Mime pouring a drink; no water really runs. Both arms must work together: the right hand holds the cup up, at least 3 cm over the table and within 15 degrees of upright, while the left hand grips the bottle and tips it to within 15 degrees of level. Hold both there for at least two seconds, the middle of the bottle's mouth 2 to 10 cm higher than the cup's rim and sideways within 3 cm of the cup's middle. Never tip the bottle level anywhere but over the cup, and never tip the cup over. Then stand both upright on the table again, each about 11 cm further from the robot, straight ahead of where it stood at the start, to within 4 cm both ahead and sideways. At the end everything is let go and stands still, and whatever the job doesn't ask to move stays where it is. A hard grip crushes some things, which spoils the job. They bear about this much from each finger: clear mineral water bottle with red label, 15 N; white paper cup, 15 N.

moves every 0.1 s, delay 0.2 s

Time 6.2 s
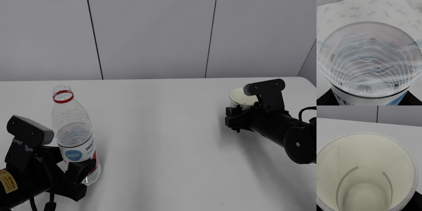C540 R551594355485544589599499517057 L461590318542551575587500451056

R499498501 L505488504504500496500
L504492502503500497500
L503495501
L502497501
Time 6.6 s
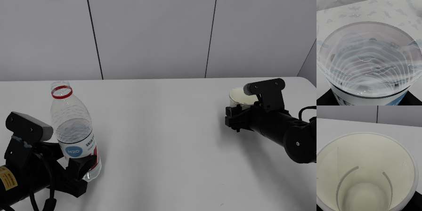C540 R551594356485543589599499517057 L462587319543548576587499451056

hold
hold
hold
hold
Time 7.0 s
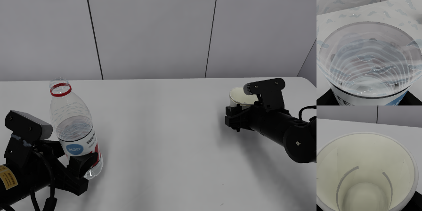C540 R551593356485543589599499517057 L463586319544546577587499451056

hold
R489499490500497500500 L509494509499501501500
R478498481500494500500 L518487519500503501500
R467499470499490500500 L527483528501505504500
R461499464499488500500 L532482532503507508500
R458498460500487501500 L535486534506511514500
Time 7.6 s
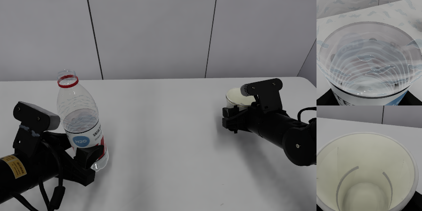C540 R546593351480544588597499522057 L468582325546545577586499450056

R455497459501485501500 L536490535508513518500
R455496459501485501500 L536493536512514521500
R455496459500484501500 L536493536515515524500
R457497460500485501500 L534494534518516526500
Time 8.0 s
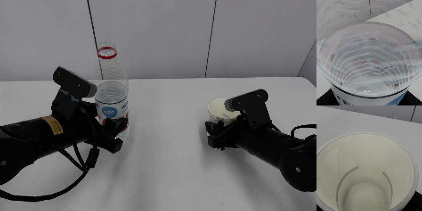C540 R531591338466544583592499538057 L480576337549544576578516440056

R460498462500486501500 L531494532520516527500
R466498467500487501500 L524494530522515528500
R473498472500489501500 L519494527524515529500
R482499481500493501500 L511492522525514529500
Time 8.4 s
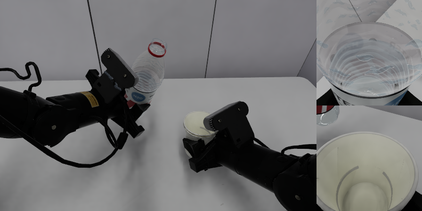C540 R517590326451544576584499555057 L491573349552540576556551435056

R488501486500495501500 L506489518525513529500
R494501491 L501486514525511529500
R498501495 L498483513525511528500
R500501496 L497483511524510527500
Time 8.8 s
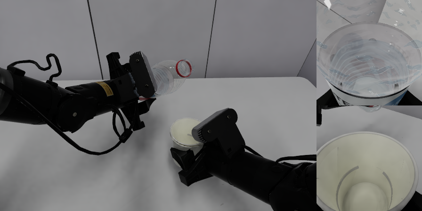C540 R512589322446543573580498560057 L495572354552536577525580445056

R500501497 L497484510522509525500
R500501497 L498485507519508523500
R500502497 L499486506517507521500
R500502497 L499487505513506517500
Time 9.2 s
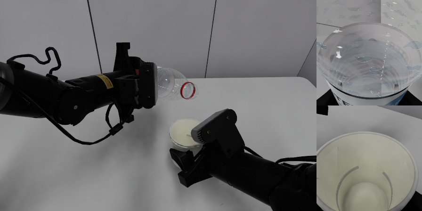C540 R512589322446543573580498560057 L495569357552533579495593465056

R500501498 L499488504511505514500
L499491503506503509500
L498492502504501505500
L498493502
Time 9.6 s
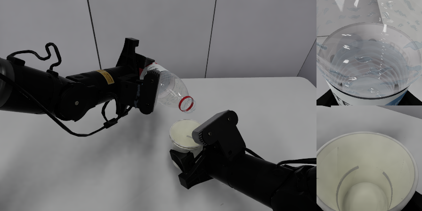C540 R512589321446543572580499560057 L495567358552531579478595477056

L498493501
L498493501
L498493502
L498494501
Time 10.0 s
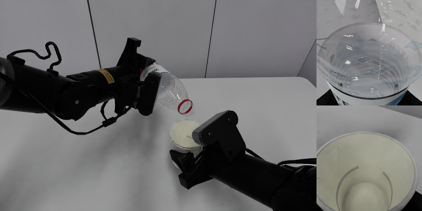C540 R512589321446543572580499560057 L495567358552532579476595478056

L498494501
L498496501
L499499501
hold
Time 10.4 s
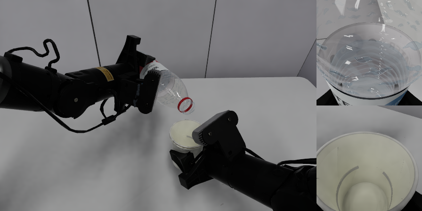C540 R512589321446543572580499560057 L495565358552531579476595479056

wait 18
L499502500497499496500
L499503499495498493500
L499505498491496487500
L499508497488495483500
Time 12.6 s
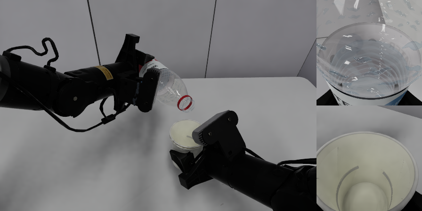C540 R512589321446543572580499560057 L494565358552531580480595477056

L500511495485493479500
L500512494483492477500
R500500501 L502513493480492475500
R501500501500501500500 L503514491478491473500
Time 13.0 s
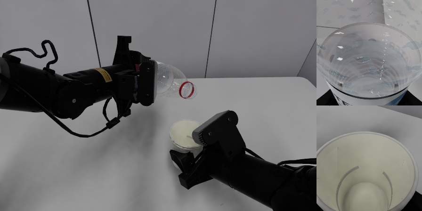C540 R512589321446543572580499560057 L494567357552532579501592462056

R507500510500504500500 L500513488475489472500
R512500518500506500500 L497513485474488472500
R521500532500510500500 L489512484473486472500
R528499543500513500500 L483507484473484472500
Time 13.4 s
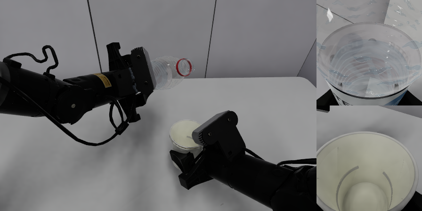C540 R513590322447543573581499559057 L493570355551537578533575443056

R535499553499516500500 L476507486475482472500
R539499558499517500500 L471509488476481472500
R543500562499517499500 L466514489479480473500
R545501564499517499500 L463517488480480475500
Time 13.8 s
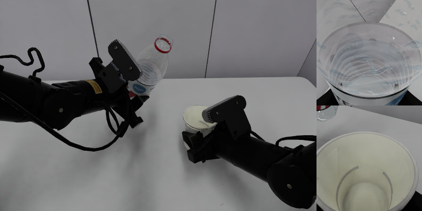C540 R523590338459543581589499545057 L487572351547543577564542436056

R546503565499516500500 L463520488485482478500
R546506564500515500500 L464520489488483480500
R543510560500514500500 L467521490493485484500
R540513556499512499500 L469522490495488487500
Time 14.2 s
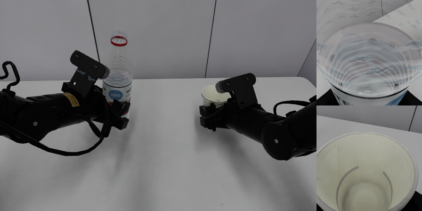C540 R537591360475543587596500528057 L473580348540549578586511449056

R535515547499510500500 L474523492498491492500
R531516540499508499500 L478526493499494495500
R522516528500506499500 L486529493500497498500
R515516518500504500500 L492529494
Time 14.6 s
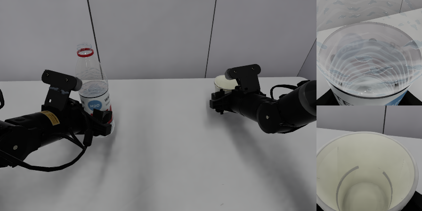C540 R548597376485543589599500517057 L463586346534547581592499461056

R509513510 L498525495
R506510507 L500521496
R505504506 L501516496
R504502505 L501513496
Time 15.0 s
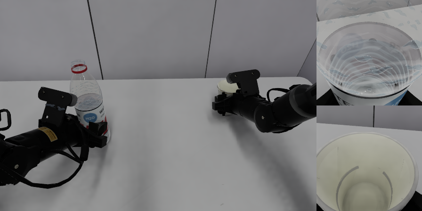C540 R551604379487545588599500514057 L461594345533547582593499463056

R504501504 L501510495
R504501503 L501507495
R504500502500501500520 L501506494499501500520
R504501502499501500520 L501506494499501500520
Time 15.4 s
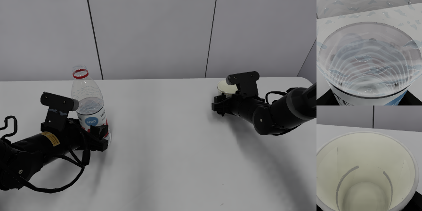C540 R551604380487543589599500514056 L461595346533546582593499463056

R504500502500501500510 L501506494498501500510
R504498502 L500511492496501501500
R504498502 L500512492495501502500
R502498502 L500512492496501502500
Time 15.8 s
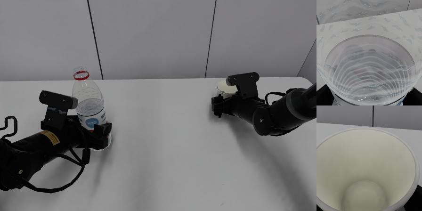C540 R551605380488544589599500514075 L461594346534543584593498463075

R501498502 L500511493496501502500
L500508495497501501500
L500506497
L500504499
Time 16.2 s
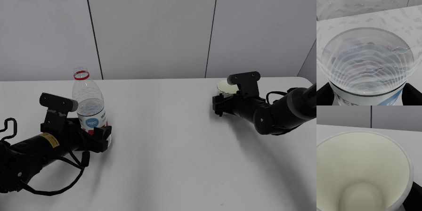C540 R552604380488543589599500513075 L461595345534545582593498463075

L499503500
L499502500
hold
hold
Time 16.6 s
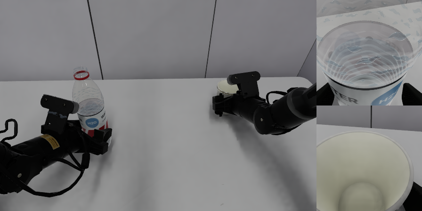C540 R552604380488543589599500513075 L461596344534546582593498462075

hold
R501494494500500500525 L496496493500500500524
R502487489500500500525 L493492486500500500524
R503476479500500500513 L488484474501500500512
R504468472 L485476466
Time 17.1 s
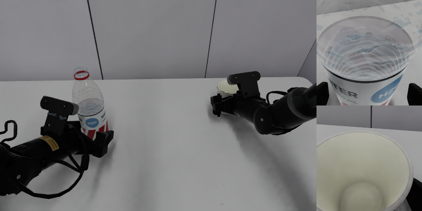C540 R552603379488544589599500513099 L460597342534548581593498462098

R504463468 L483472461
R504463467 L483471460
R503470472 L486476467
R502477477 L489482474
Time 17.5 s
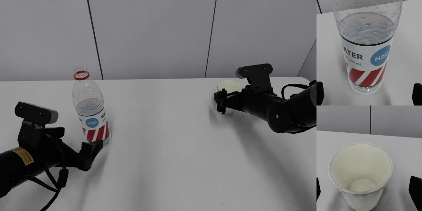C540 R553591370488543590599500513100 L455589329534547581593498462099

R501488486 L494488485
R500495492 L497492494
R500499495 L500494499
R500501496 L500495500
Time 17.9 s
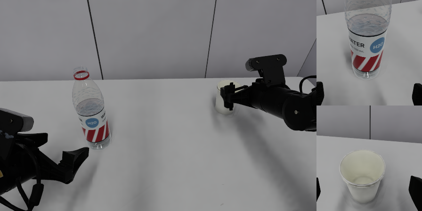C540 R554585366488543590599500513100 L452586323534547581593498462099

R499501496 L500495501
R499500497 L500495500
R499500498 L500496500
L500498500
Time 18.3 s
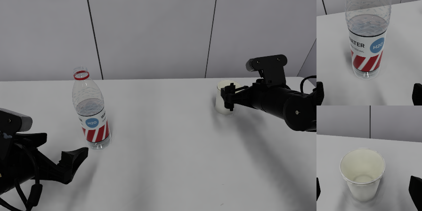C540 R554585365488543589599500513100 L452585323534547582593498462099

hold
hold
hold
hold
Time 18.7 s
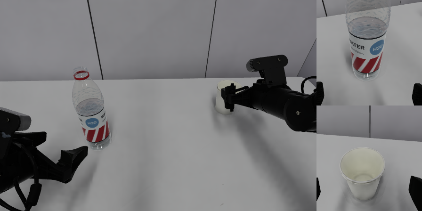C540 R554585365488543589599500513100 L452585323534546582592498462099

hold
hold
hold
hold
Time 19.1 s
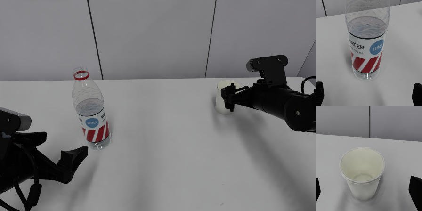C540 R554585365488543589599500513100 L452585322535546582592498462099

hold
hold
hold
hold
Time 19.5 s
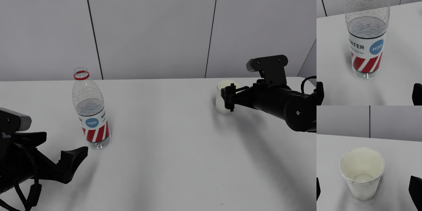C540 R554585365488543589599500513100 L452585322534546582592498462099

hold
hold
hold
hold
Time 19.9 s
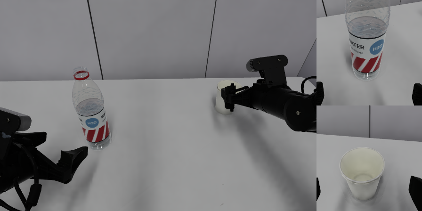C540 R554585365488543589599500513100 L452585322534546582592498462099

done
